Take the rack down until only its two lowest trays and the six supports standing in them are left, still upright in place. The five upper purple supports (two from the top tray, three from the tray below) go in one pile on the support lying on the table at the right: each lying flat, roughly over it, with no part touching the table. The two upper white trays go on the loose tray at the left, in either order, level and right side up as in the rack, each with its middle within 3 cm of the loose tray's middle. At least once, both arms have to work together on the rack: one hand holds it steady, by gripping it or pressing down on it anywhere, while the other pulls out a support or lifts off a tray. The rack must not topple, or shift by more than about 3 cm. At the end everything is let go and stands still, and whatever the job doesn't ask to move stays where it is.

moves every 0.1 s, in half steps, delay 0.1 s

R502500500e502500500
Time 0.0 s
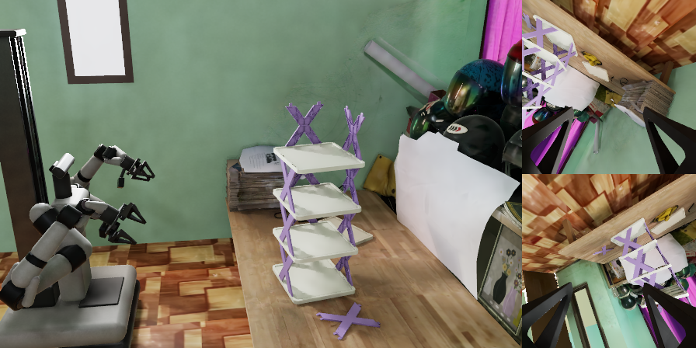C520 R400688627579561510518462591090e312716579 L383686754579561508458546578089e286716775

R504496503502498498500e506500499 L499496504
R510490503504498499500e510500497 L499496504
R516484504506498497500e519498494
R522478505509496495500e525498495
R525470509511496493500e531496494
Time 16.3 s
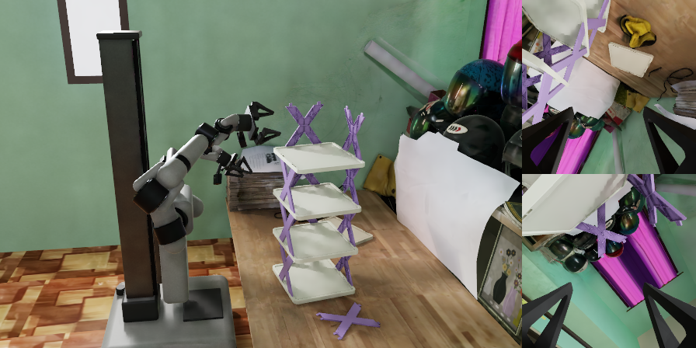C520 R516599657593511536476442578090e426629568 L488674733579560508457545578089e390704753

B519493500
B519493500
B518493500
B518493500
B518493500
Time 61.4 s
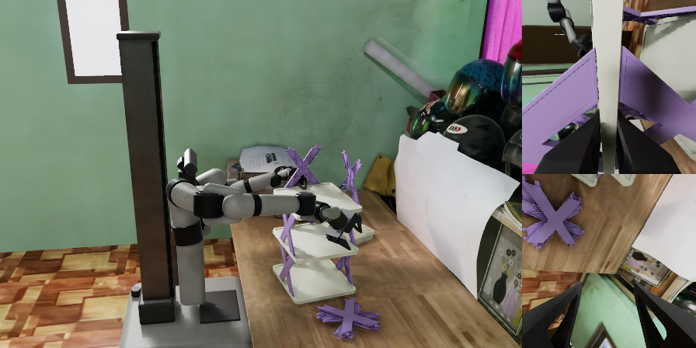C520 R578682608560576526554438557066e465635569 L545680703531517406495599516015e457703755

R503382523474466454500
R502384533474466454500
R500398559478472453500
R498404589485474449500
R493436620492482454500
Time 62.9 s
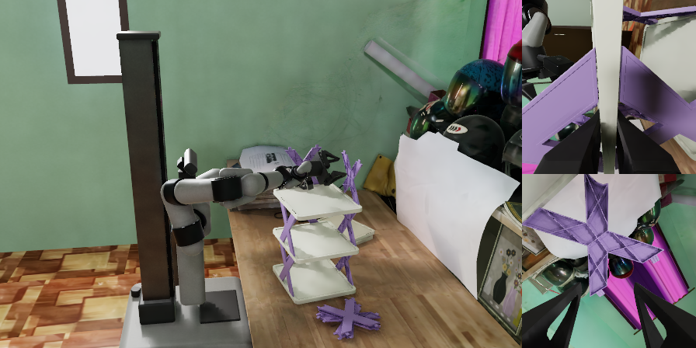C520 R575644672591510541472442576066e477629584 L545680703531517406495599516015e457703755

R505508493
R505508493
R505508491
R503504494
hold
hold
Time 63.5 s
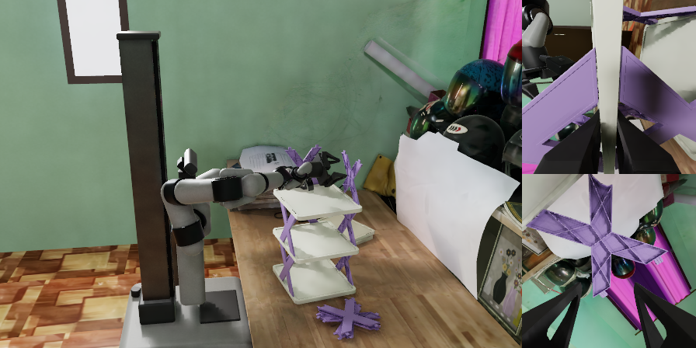C520 R576645671591510540473442577066e478630584 L545680703531517406495599516015e457703755

hold
R530504504
R559506510502502500500
R570512516
R558508530
R531502524
R506502515
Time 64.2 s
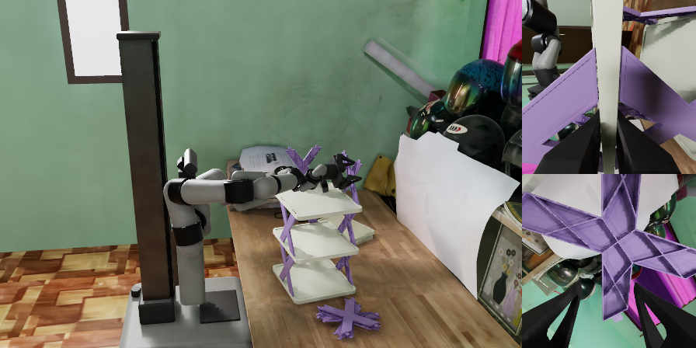C520 R590647671593511536477441577066e485633589 L545680703531517406495599516015e457703755

R494496513500496498460
R495494509500496498460
R495496509500498500460
R498502502500500502469
R500500500500500502470
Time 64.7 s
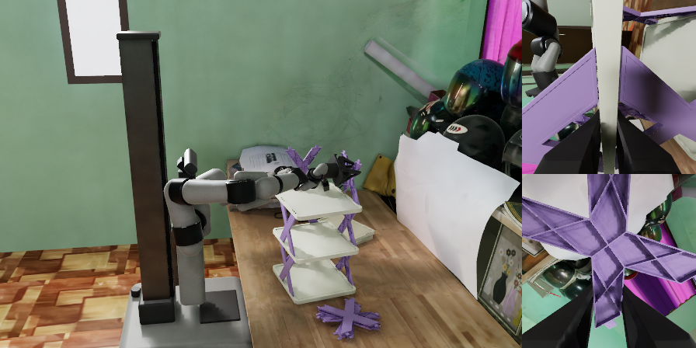C520 R590646674592509538474441576031e487634590 L545680703531517406495599516015e457703755

R500500500500500500470
R500500500500500500470
R500482500
R500466500
R498456500
R500448498
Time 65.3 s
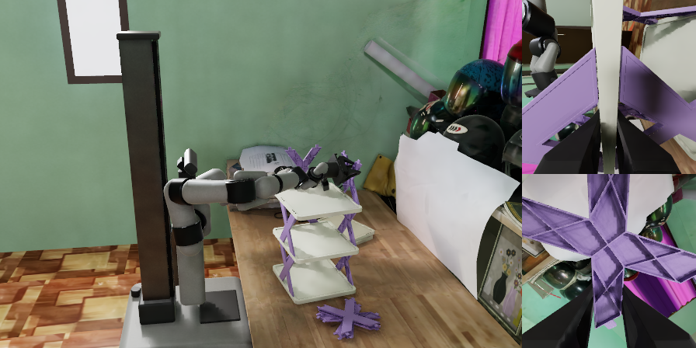C520 R590646674592512538475441577031e487634590 L544680702531517406495599516015e457703755

R500450498
R498454498503500492490 L502504502
R498460500503500492490 L502504502
R498460500503500492490 L502504502
R498460500503500492490 L502504502
R498460500503500492490 L502504502
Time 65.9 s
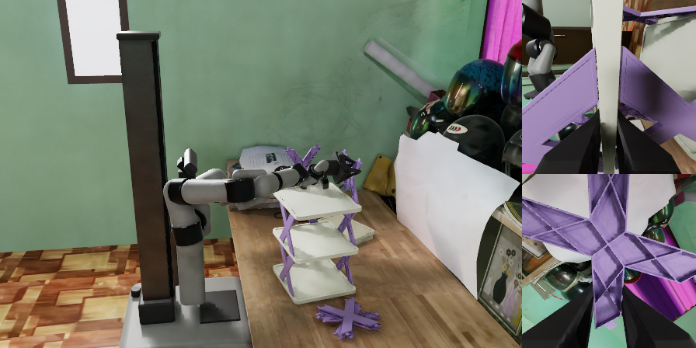C520 R590645674591514538477441577031e486633590 L544679702530517406496599516015e457703755

R498468498
R502504498
R502510500
R502510500
R500506500
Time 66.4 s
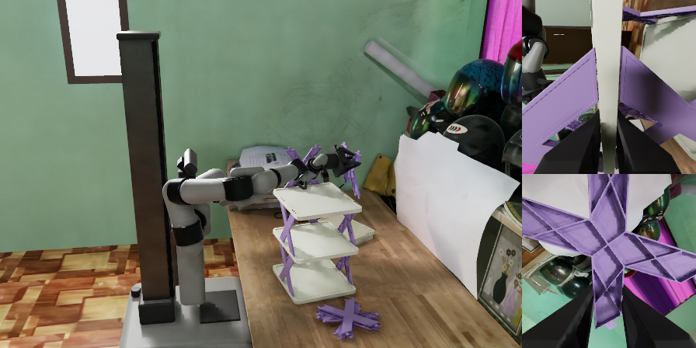C520 R590638674592510538475441577031e485631590 L545680702531517406495599516015e457703755

hold
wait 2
R498502469497502506490
R496500439497502510490
R494496398496506516490
R491492378495508520490
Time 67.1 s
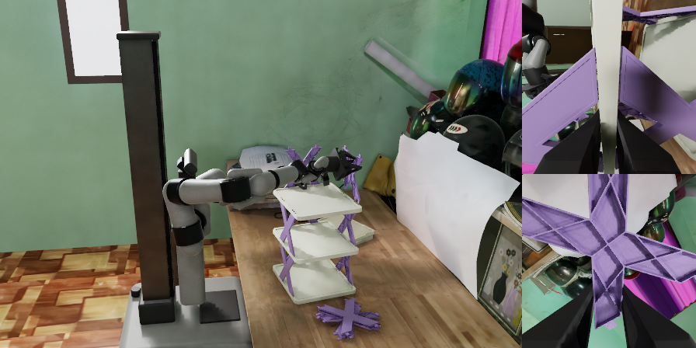C520 R590640666592515537478441578031e481631586 L544680702531517406495599516015e457703755

R486488367495508522490
R487490363495508522490
R489490359495510522490
R487488357495510522490
R487494363499512524490
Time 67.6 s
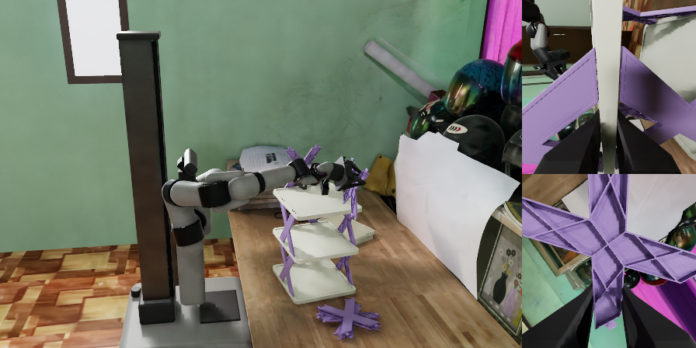C520 R587642633588536530495443582031e468630575 L544680702531517406495599516015e457703755

R487506363500516526490
R486546379507524537490
R488574393512532544490
R491604430516536545490
R491620460520538543490
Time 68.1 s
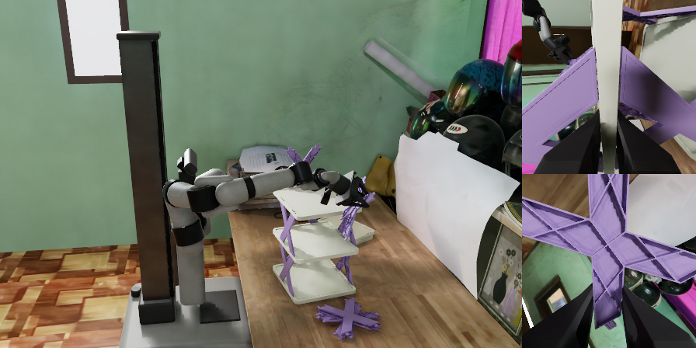C520 R585651601579559514530442576031e462631570 L545680702531517406495599516015e457703755

R490632484520538545490
R490628497520540543490
R489626507523540541490
R486630510523538541490e546528500
R483630508522540543490
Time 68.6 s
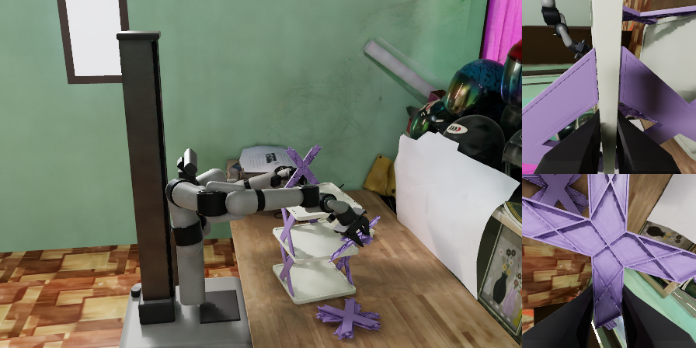C520 R583684595556583502574449545031e469635570 L545680702531517406495599516015e457703755

R483630510522540543490
R484622516523538541490
R482622514523540541490
R479620517525540542490
R479618521525540542490
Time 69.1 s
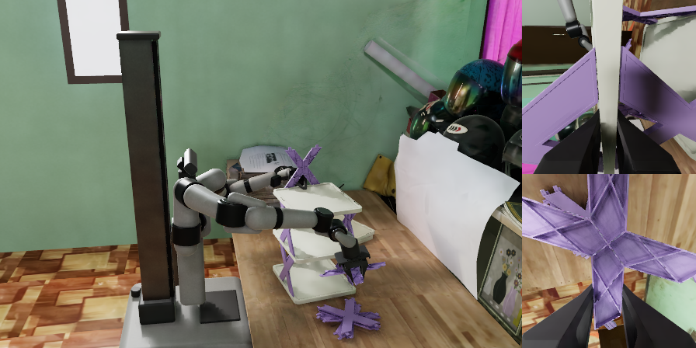C520 R579717595523597505597477504031e482645573 L545680702531517406495599516015e457703755

R481624522521536537490
R481632522518530533490
R485622520511516520490
R494608515507506509490
R500576512
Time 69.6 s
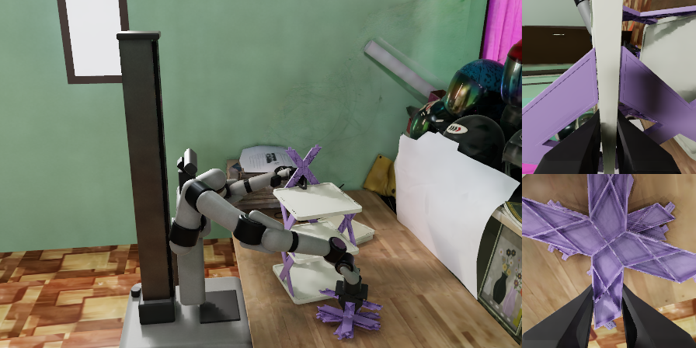C520 R575748597500599515597503477031e494660577 L545680702531517406495599516015e457703755

R503554510
R504524513
R507502511
R509490511503496496516
R509490509503496496516
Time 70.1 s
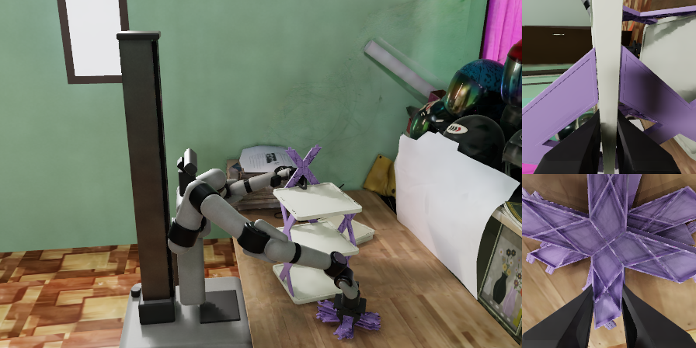C520 R574759598499599516597505476031e496666578 L545680702531517406495599516015e457703755

R507490507502498498515
R505492507
R503494506
R501496504
R501496504
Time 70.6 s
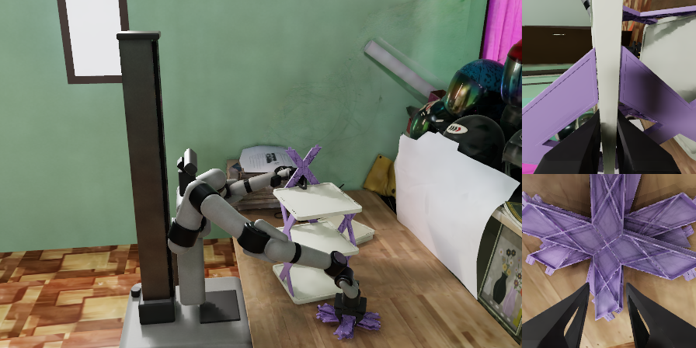C520 R574758598500599517597504477046e496666578 L545680702531517406495599516015e457703755

hold
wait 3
R500468500500500500540
R500438500500500500540
R502396502503502496530
R501374496507508495510
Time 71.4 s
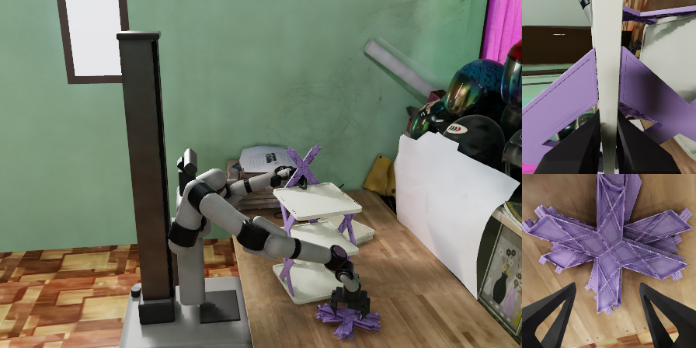C520 R575751601500598518598504479084e495662577 L545680702531517406495599516015e457703755

R497364506520514489500
R494364517531520482500
R495364520535524479500
R496362518536526477500
R496364518538526477500
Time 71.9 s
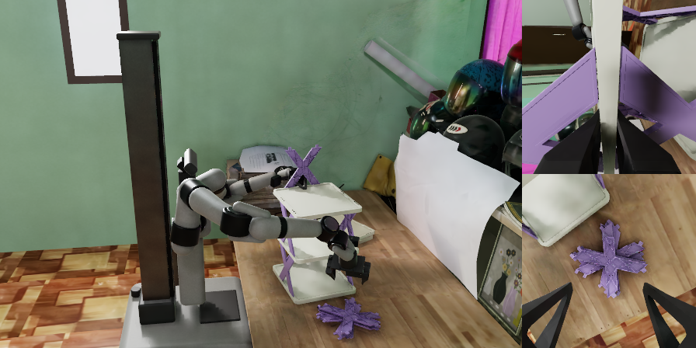C520 R574718607516590540594498466090e482649570 L545680702531517406495599516015e457703755

R493368519537524479500
R493366519535524479500
R493366523535522479500
R491366533537518479500
R489370539539516479500
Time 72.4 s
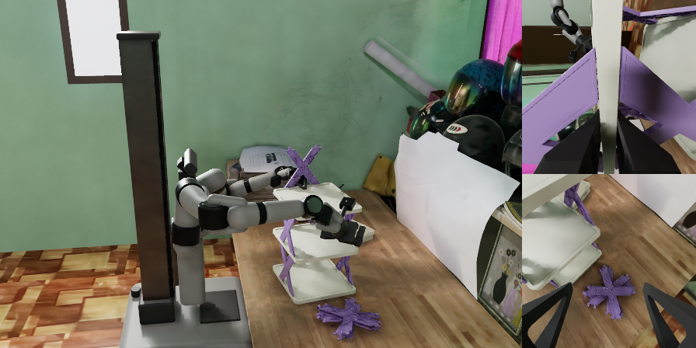C520 R573684615541567562585496447090e468641564 L545680702531517406495599516015e457703755

R481384562541506481500
R475398581541496481500
R468428603536480485500
R464450616534470489500
R461476624529462492500
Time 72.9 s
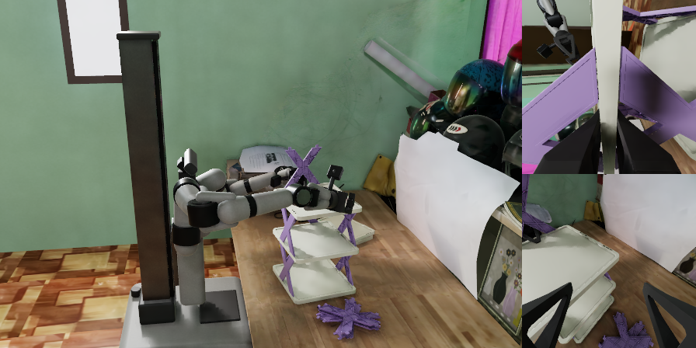C520 R568658635547533582587500450090e463639563 L545680702531517406495599516015e457703755

R457500635525454493500
R457510635523450495500e579542513
R457506635523450495500e588550522
R453510635521450497500
R453516633516450500500
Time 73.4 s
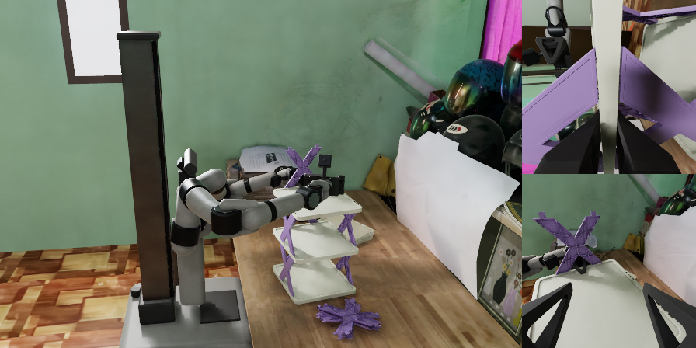C520 R557653669511510599599500489090e479647568 L545680702531517406495599516015e457703755

R454512625512452500500
R453502621510452499500
R460502597508460501500
R470506575504468503500
R483506538500484502500
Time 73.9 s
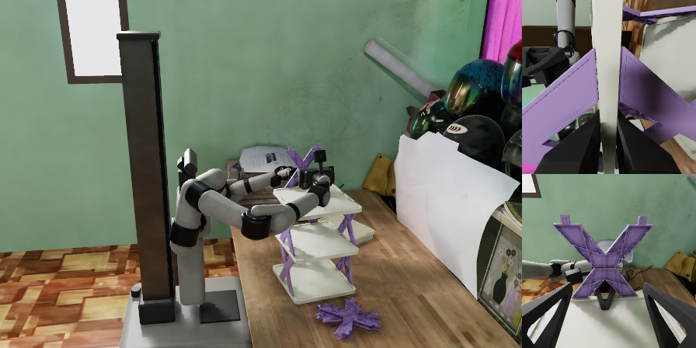C520 R547655697472500596596498528090e498657582 L545680702531517406495599516015e457703755

R494504511
R500504498
R500506498
R500504498
R500504498
R500504498
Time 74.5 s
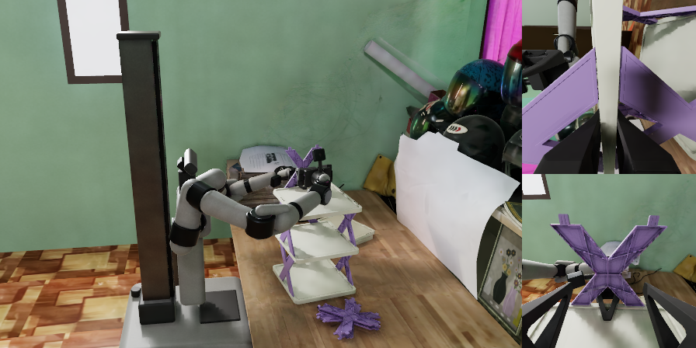C520 R546655700468500595595499532090e501658586 L545680702531517406495599516015e457703755

hold
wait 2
R490504527
R482508556
R474506573500500500500
R472510573
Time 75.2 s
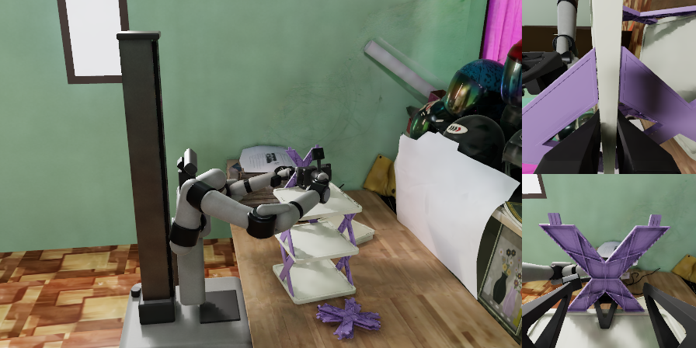C520 R545656705470500595595499530090e502658588 L545680702531517406495599516015e457703755

R484506540
R492500515
R504500501500502500460
R504500501500502500460
R502500500500502500460
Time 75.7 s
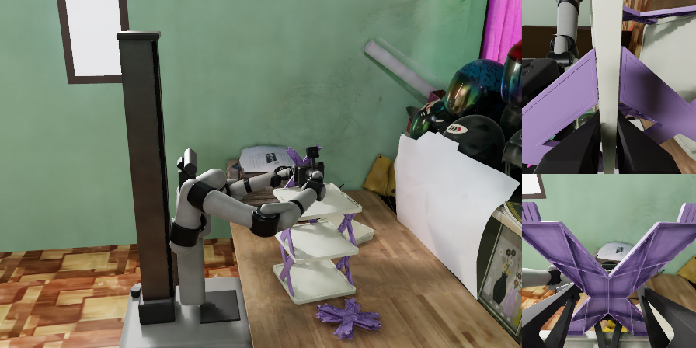C520 R541657713469499595595500531067e504660593 L545680702531517406495599516015e457703755

R500498500500500500460
R502498500500500500460
R500498500500500500460
hold
R500480500
R500464500
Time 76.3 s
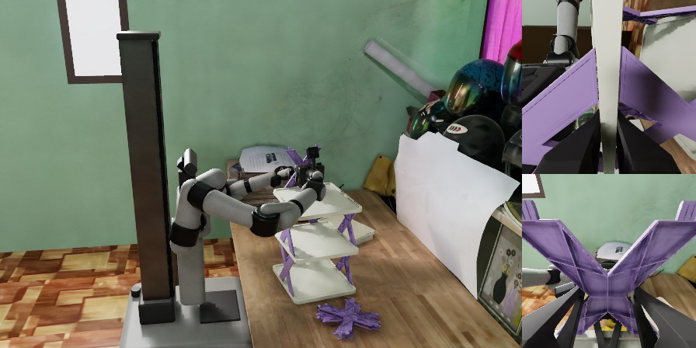C520 R541657713469500595595500531058e504659593 L545680702531517406495599516015e457703755

R500454500
R500444500
R500448498
R496478499
R498496500
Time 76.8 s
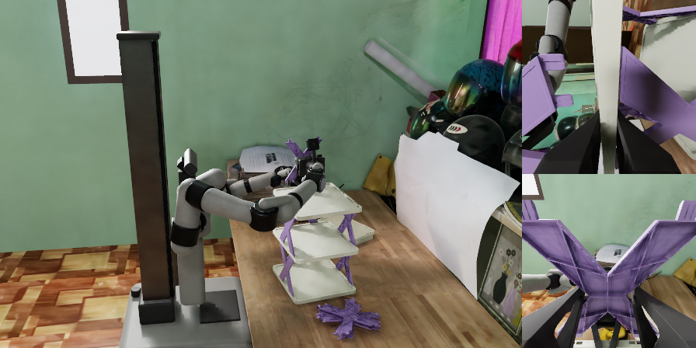C520 R542649713470501595595498530057e503655593 L544680702531517406495599516015e457703755

hold
hold
R506498471500508502490
R514498443498516502490
R531496405496528499490
R538498384496534499490
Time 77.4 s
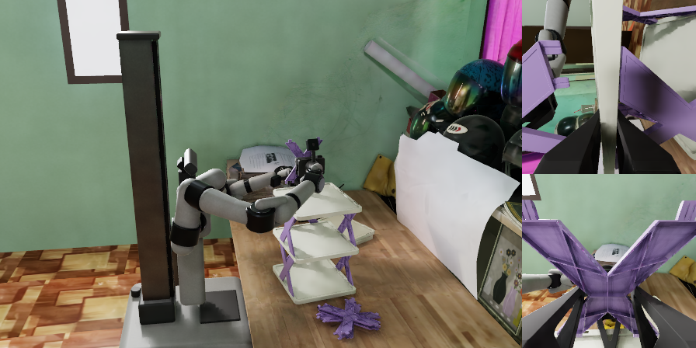C520 R543649706476501597597500524057e499654587 L544680702531517406495599516015e457703755

R540496370494536499490
R543494367494538499490
R544492369492538501490
R546490369490538501490
R550494372488538502490
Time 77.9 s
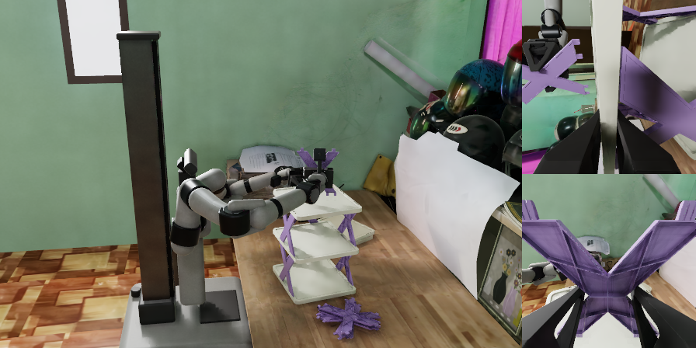C520 R553649674507507599600502493057e481647569 L545680702531517406495599516015e457703755

R552498374485536504490
R555498376485536506490 L500500500496498501490
R560496373483536506490 L500500502492498499490
R560498375483536506490 L502500502490500499490
R559500377481536505490 L500498500488500498490
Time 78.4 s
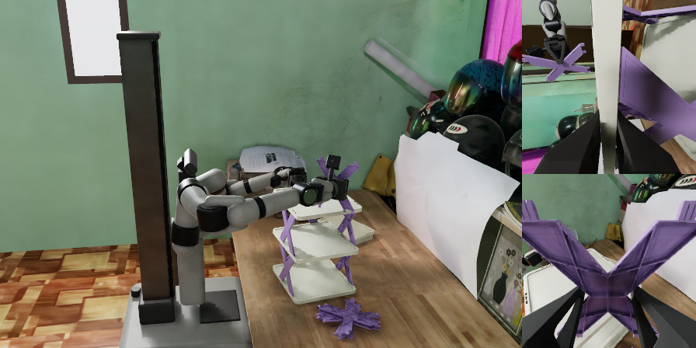C520 R567651643536522591592505462057e468642563 L545680703531516406496599515015e456704755

R555522380471528504490 L500496500486500498490
R552532386465520501490 L500496500484500498490
R538568414455502502490 L500496500484500498490
R526598441447488503490 L500496502484500498490
R511614481447474505490 L500496502488500498490
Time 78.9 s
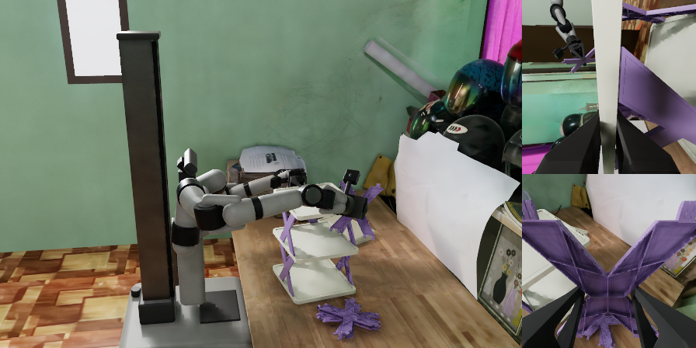C520 R580662613550549572584491447057e468641563 L545679703532510406497600509014e457707753

R502620502451468505490 L500498502492500499490
R497622510451464505490 L500494502492500499490
R494624511451462505490 L500490502492500501490
R494618511453462506490 L500486502492500501490
R494618513453462506490 L500482502492500499490
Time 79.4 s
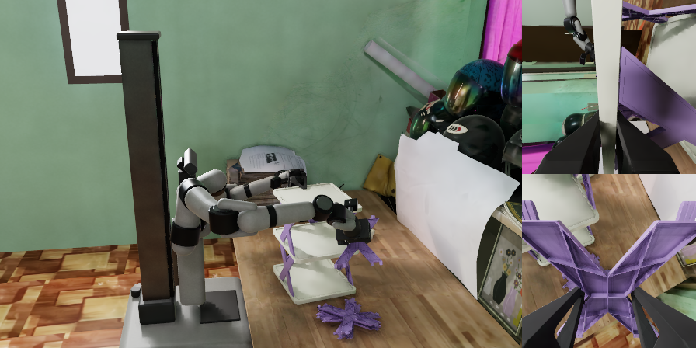C520 R580691611530580552595477480057e477646566 L545679703532508405498600508014e457708753

R494618511451462505490 L498478500492502499490
R492618513451462505490e546536520 L498474500492502499490
R494616513453462506490e545540524 L498470500492500499490
R492622513453462506490 L498466502490500499490
R494624515459466505490 L499464504490500499490
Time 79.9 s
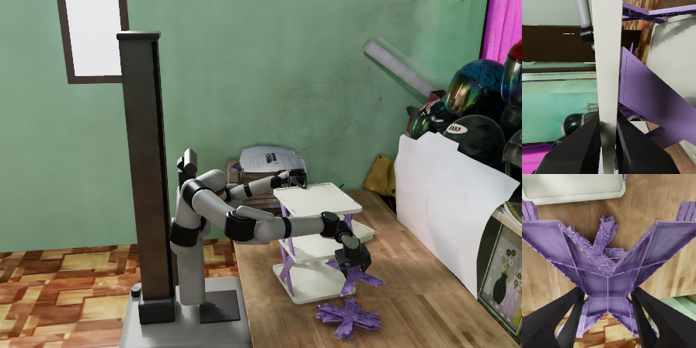C520 R579721611515597518596481520057e488654572 L545679702532509405497600508014e457707753

R494630513465472505490 L499460504490500497490
R495620509481484504490 L500452502490500497490
R496606514496492501490 L500444502490500497490
R499578508 L498436502490502497490
R497562504 L496430499488502496490
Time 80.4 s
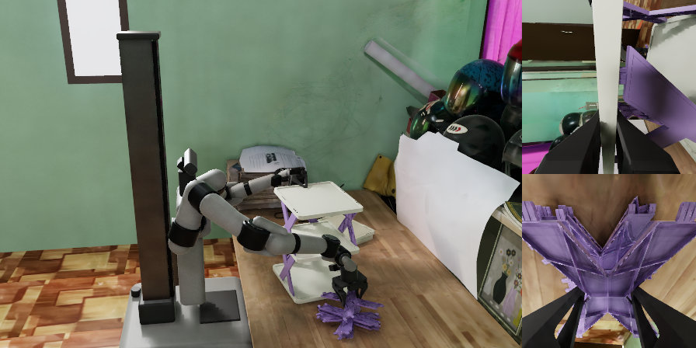C520 R579750612511599500592490537057e496664578 L545678703532511406496599510014e457706754

R499532506 L496428499485502494490
R499512510 L494434499485502494490
R501500508500496500517 L494440497485502494490
R501498504500496498517 L494448497487502494490
R501498504500496498515 L492452499487502492490
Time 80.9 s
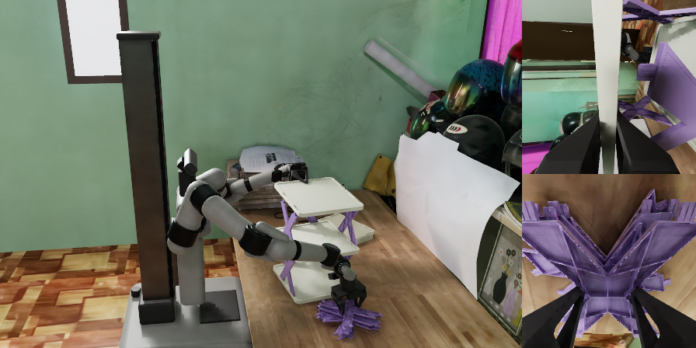C520 R578756612510599500592491537064e497668579 L546673703532512406494599511014e457703755

L492454499487502492490
L492456497487504494490
L494456499487504494490
L496464499491502495490
L498480500494500497490
